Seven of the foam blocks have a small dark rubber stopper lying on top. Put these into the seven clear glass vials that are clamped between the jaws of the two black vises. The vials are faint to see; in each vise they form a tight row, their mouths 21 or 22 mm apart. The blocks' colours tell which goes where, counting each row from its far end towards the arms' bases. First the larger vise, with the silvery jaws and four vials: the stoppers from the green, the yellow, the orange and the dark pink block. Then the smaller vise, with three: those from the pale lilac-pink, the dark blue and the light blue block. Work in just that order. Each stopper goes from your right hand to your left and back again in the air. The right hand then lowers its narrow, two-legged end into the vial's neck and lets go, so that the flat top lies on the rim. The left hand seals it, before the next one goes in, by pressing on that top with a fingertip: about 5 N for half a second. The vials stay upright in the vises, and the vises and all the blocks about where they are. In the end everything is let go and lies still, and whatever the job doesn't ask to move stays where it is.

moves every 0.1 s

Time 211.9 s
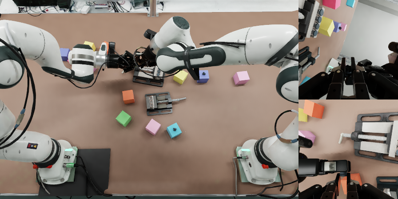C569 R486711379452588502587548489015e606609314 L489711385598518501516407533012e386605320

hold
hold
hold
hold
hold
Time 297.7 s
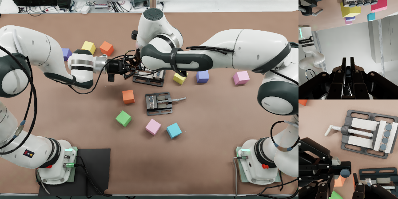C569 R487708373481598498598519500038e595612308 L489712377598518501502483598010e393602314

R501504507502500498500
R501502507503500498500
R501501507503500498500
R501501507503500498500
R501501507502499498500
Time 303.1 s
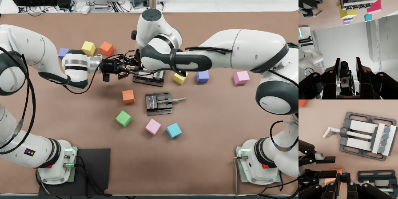C569 R488709374484599499599516501015e594613308 L480712379598518503500482598032e390601313

R509512475 L464488493501502509500
R511514470500499497500 L475489491501502512500
R512514467501498497500 L483495490501502516500
R514516464501498497500 L485499491501502519500
R515518461501498497500 L487501491501502520475
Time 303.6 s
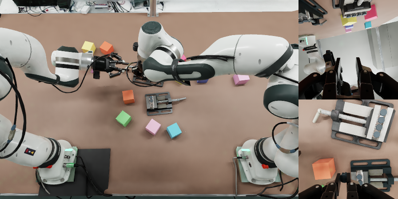C569 R492716361489599496599511504015e596609305 L471711378595531503504479598030e386597305

R515518460501498497500 L489502491501502520475
R516518460502498496500 L490503491501502520477
R511512471502499497500 L492502492500502516494
R511513472502499498500 L493503492500502516500
R510515471501499498500 L492505493501502516500
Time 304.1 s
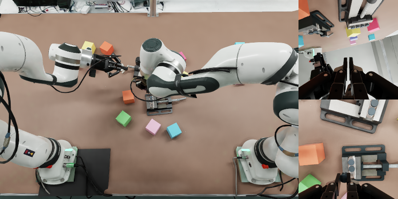C569 R498722347495600495600505507015e598606300 L469712376588548501510478597006e385594299

R512519467501498497500 L492507493501501518500
R509515474 L494504494501501515494
R505523482 L495503494501501516514
R502531489502500499500 L495504494502501517500
R501540492502500499500 L494505495502501519500
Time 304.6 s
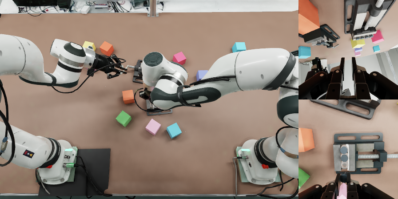C569 R503730337499600494600501510015e598605298 L467716374578563500516479596018e386593295

R497533496 L496501496502501514491
R492528500 L497503496502501517486
R489522504 L496506496503502520488
R488518506 L496509496504502525500
R488516506 L498508496504502526500
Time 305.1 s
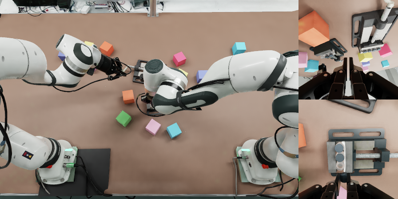C569 R504737335501600494599500510015e596606299 L466721372561579498525483595007e387593293

R488513506 L500507497505502526500
R489511506 L501506498505502525500
R489509506 L501507499505503525500
R489508506 L501509500505503525500
R489508506 L503510503504503523500
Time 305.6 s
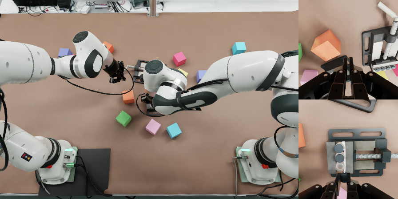C569 R504738335501600494599500510015e596607299 L463726367530595498536491593007e389593292

R489508506 L506509505504502520500
R490508505 L508508506502502517500
R491506504 L508508507502502515500
R492503504 L508507508501502515500
R494500504 L507507509502502515500
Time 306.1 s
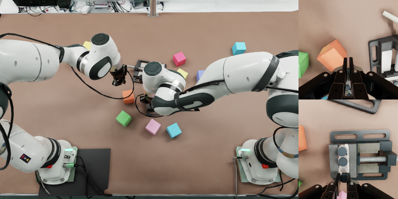C569 R502741336499600496600501510015e594608300 L463730365509600498541498591007e392594295

R497498503 L508505510502501513500
R500498501 L509502512502500508500
R502498499 L508500512502500504500
R503498499 L506498513503500502500
R503499498 L505497512503499502500
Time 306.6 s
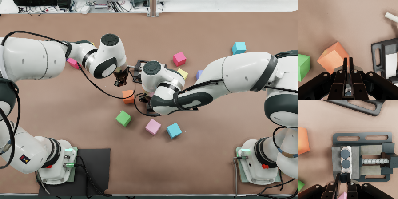C569 R501741337499600496600502509015e593609300 L463732365501600498542502591007e395595298

R503499498 L505496512503500502500
R503499498 L506496509
R502499499 L506498506
R502498499 L504500503
R501498499 L501501501
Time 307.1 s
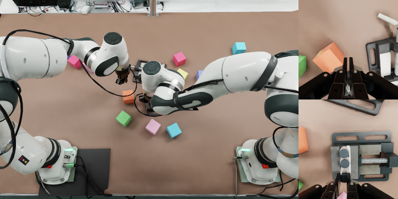C569 R501741337500600495600501509015e593609300 L465730368500600500542500591007e396596298

R501498499
R501498499
R501498499
R501498499
R501498499
R501498499
R501498500
R501498500
R500500500500499502500
R500503499501499505500
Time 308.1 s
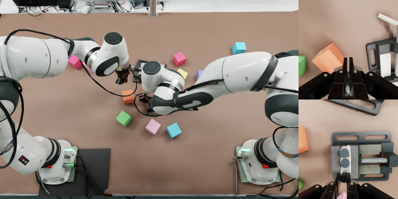C569 R501741337499600496600501510015e593609300 L465731368500600500542500591007e396596299

R500504499501499505500
R501506499500499504500
R503505499500499503500
R503504499500499503500
R502504500500499503500
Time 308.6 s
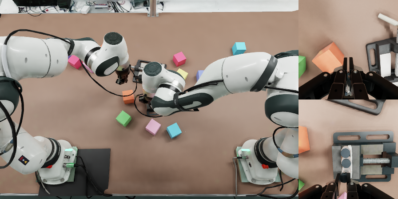C569 R501741336498600496599503510015e593609300 L465731368500600500542500591007e396596299

R502504499500499503500
R502504500
R502504500
R502504500
R502504500
R503503499
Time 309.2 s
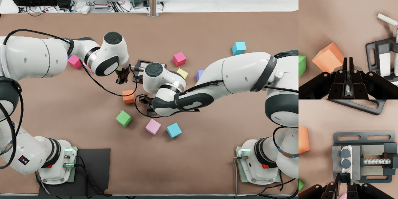C569 R501742336496600496599504510015e594609300 L465730368500600500542500591007e396596298

R503502499
hold
R500498499
R499498499
R499499499
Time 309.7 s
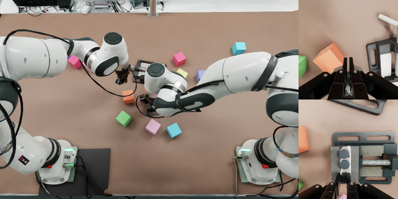C569 R501743336495600497599505511015e594608301 L465731367500600500542500591007e396596298

hold
R500501498
R500501498
R499501499
R499502499
R499502499
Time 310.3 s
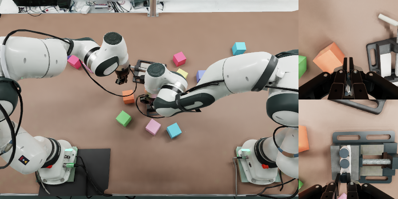C569 R502743336495600496599505511015e594608300 L465730367500600500542500591007e396596298

R499502499
R499503500
R499503500
R499504500
R499503500
R499503500
R498503500
R498503500
R498503500
R498503500
R498503500
R498503500
R498502501
R498502501
R499502501
R499501501
hold
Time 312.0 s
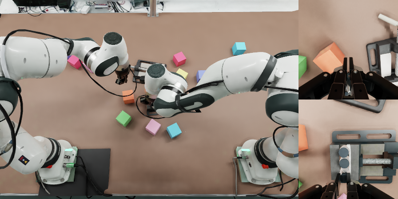C569 R502744336495600496599505511015e594609301 L465730368500600500542500591007e396596298

hold
R499500502
R499500502
R499500502
R499500501
R498499501
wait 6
R500501500
R500502501
R500502501
R500502501
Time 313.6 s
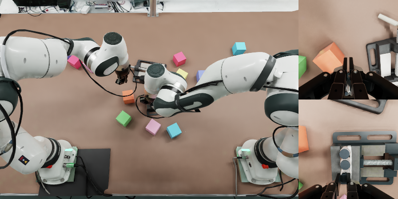C569 R501744336495600496599505510015e593609301 L465730368500600500542500591007e396596298

R500502501500500499516
R500501500500500499516
R500500500500499500515
hold
R502499500
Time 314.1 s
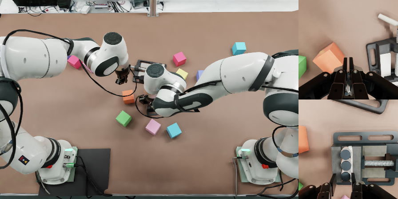C569 R501744336495600496599505511031e593610301 L465730368500600500542500591007e396596298

R502499500
R502499500
R502499500
R502499500
R502499500
R502499500
R502499500
R502498500
R502483500
R502468500
R502468500
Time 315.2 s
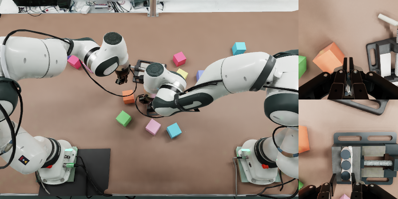C569 R501742337496600496599505511031e594609301 L465730368500600500542500591007e396596298

R509461504
R517459508
R521461509
R531469513 L508501494
R539478515 L517501487
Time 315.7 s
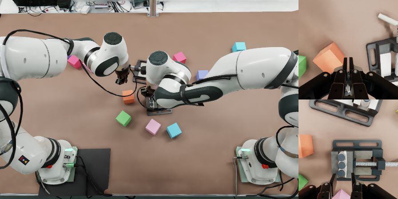C569 R504730342496600497599504512031e599604298 L465730367500600500542500591007e396596298

R546485516 L524501481
R537491509 L522501484
R537491510 L527501480
R538490511 L531501478
R542489516 L537501474
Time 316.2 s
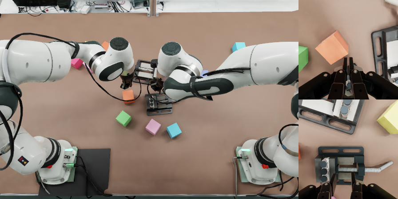C569 R518727350496600496599504512031e607600297 L473730360501600500544500590007e397596297

R535490512 L531502480
R537489513 L534502481
R538489513 L536502481
R542489516 L541502478
R535490511 L534502482
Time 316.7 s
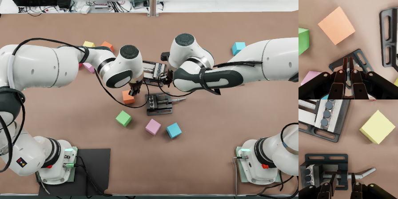C569 R530725358496600496599504512031e612598296 L484730350502600499543500590007e401597296

R536490512 L535503481
R537489512 L535504480501498502500
R541489515 L539504477501498503500
R534490511 L532504482501498503500
R536489512 L528514485501499503500
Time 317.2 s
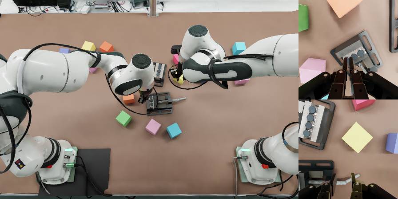C569 R542724366496600496599504512031e616596296 L495731341503600500543499590007e405599296

R537489513 L522524489500499503500
R541488515 L521533490500499503500
R533490510 L518528494501498502500
R531490509 L516522498
R528491507 L512513501
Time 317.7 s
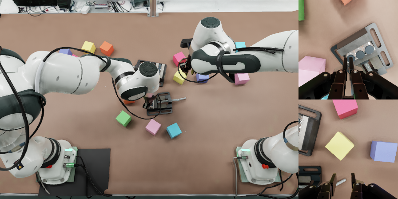C569 R554721373496600496599504512031e620595295 L500739337501600498543501590007e411602299

R526491506 L508506504
R525492506 L507503504502499502500
R521492504 L506502504502499502500
R518493501 L505503504502499502500
R514493499 L505504503502499502500
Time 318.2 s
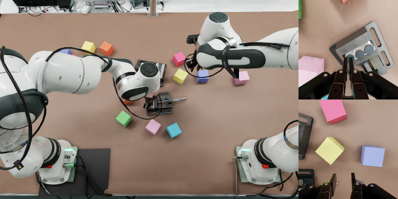C569 R561720378497600496599504512031e622594295 L500740337502600498543501590007e412603300

R510494496 L505504503502499502500
R507494495 L505505503502499502500
R505494493 L505506503502499502500
R505495493 L505507503502499502500
R505495493 L506507504502499502500
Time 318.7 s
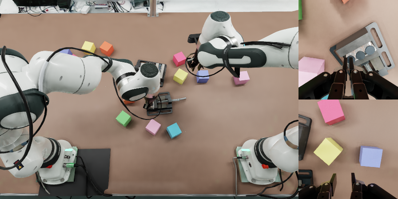C569 R562720378496600496599504512031e622594295 L500741337501600498543501590007e412603300

R505495493 L506506504502498501500
R504495494 L506505504502498501500
R503496496 L506505504502498501500
R502497498 L505505504502499502500
L505505504502499502500
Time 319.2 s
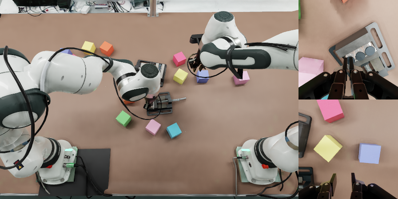C569 R564718376495600496599505511031e624593292 L500742337501600498543501590007e413604300

R499501501 L505504503
R498502502 L504504503
R498502503 L504503502
R498502503 L503503502
R498502503 L502503501
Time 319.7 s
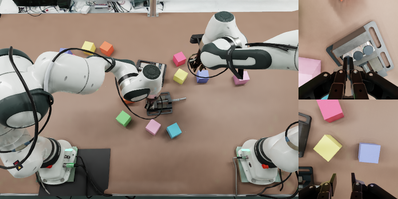C569 R564718376495600496599505511031e624593292 L502743338500600500542500591007e414605301

R498502503 L500503500
R498502503 L498503500
R498502503 L498503500
R498502502 L498503500
R498503502 L498503500
R498503502 L498503500
R499503502 L498503500
R499502501 L498503500
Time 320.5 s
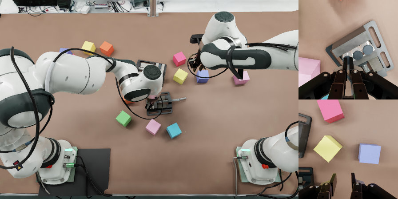C569 R564719376495600496599505511031e624593292 L502743338500600500542500591007e415605301

R499501501 L498503500
L498503500
R499499501 L498503500
R499499501 L498503500
R499499501 L498503500
R499499501 L498503500
L498503500
L498503500
L498503500
L498503500
L498503500
L498503500
L498503500
L498503500
L498503500
L498503500
L498503500
L499503500
L498503500
L498497500
L498491500
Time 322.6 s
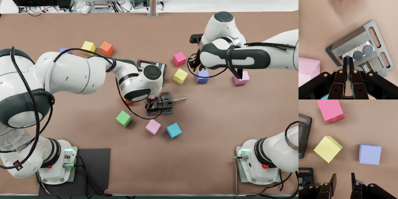C569 R563719377495600496599505511031e624593293 L502743338500600500542500591007e414605301

L492469501500500500525
L485448503500500500525
L474442510500500499522
L464442515500500499509
L457449516
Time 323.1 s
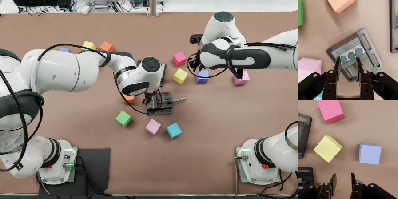C569 R563719377495600496599505511031e624593293 L499734342498600502541499591032e410602298

L463465508498501498500
L462473506498501497500
L461477506498501497500
L457477510497501497500
L465478506498501497500
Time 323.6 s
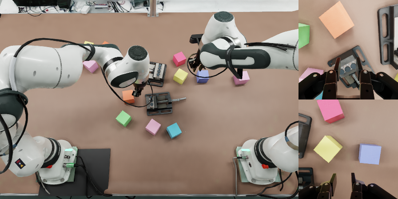C569 R563719377495600496599505511031e624593293 L485727351497600502541500591032e402597295

L464476508498501497500
L463475507498501497500
L461474508498501496500
L466476505498501496500
L469477504498501496500
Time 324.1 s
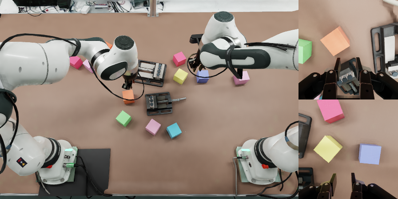C569 R563719377495600496599505511031e624593293 L473723359497600502541500591032e396594293

L473478500498501497500
L476480499498501497500
L479481498498501496500
L482482496498501496500
L484483495499501496500
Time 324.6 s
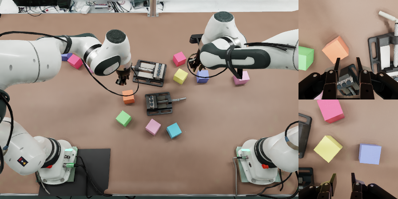C569 R563719377495600496599505511031e624593293 L466721363497600501541500591032e393593292

L486484494499501496500
L488484493499501496500
L488484493498501496500
L488484494498501496500
L489485493498501496500
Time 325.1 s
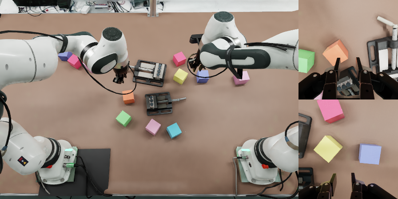C569 R563719377495600496599505511031e624593293 L463720365497600501541500591032e391593291

L492486491499501496500
L494486489499502496500
L496487488499502496500
L496487489499502496500
L497487489499501496500
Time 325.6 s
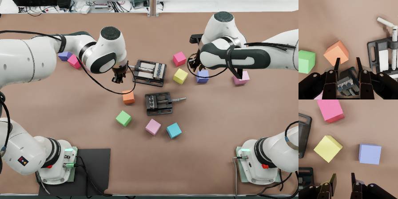C569 R563719377495600496599505511031e624593293 L462719364497600500541501591032e391593291

L497487491499501497500
L498488494
L499492496
L500496498
hold
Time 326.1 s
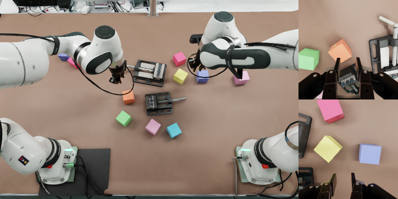C569 R563719377495600496599505511031e624593293 L461715362500600500542500591032e387591287

L502503501
L502503502
L502503502
L502503503
L502503503
L502503503
L503502503
L503501503
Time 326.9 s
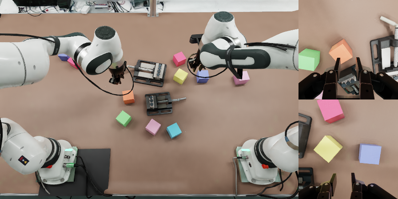C569 R563719377495600496599505511031e624593293 L461716362499600500542500591032e388591287

L503499503
L503499503
L502499502
hold
hold
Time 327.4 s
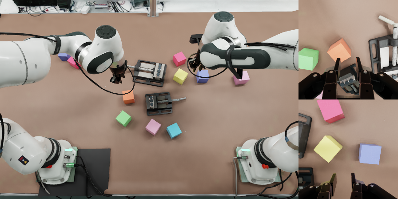C569 R563719377495600496599505511031e624593293 L462716363500600500542500591032e388592288

hold
hold
hold
hold
hold
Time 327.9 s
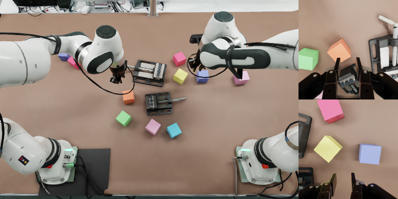C569 R563719377495600496599505511031e624593293 L462716363500600500542500591032e388592288

hold
hold
hold
hold
hold
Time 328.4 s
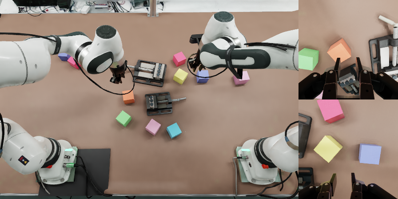C569 R563719377495600496599505511031e624593293 L462716363500600500542500591032e388592288

done
